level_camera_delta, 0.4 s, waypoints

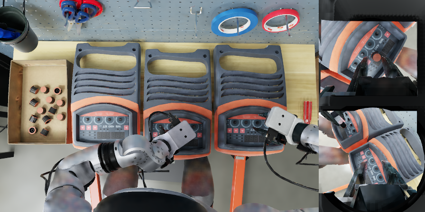R 251 717 29, -58 77 26, 43 1 90, 35. L 28 762 -14, 35 91 23, 57 -1 -82, 31. Camera 855, -2 99 10, 100 2 0

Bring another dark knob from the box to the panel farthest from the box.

R474502494500498499501 L493478501501499501501
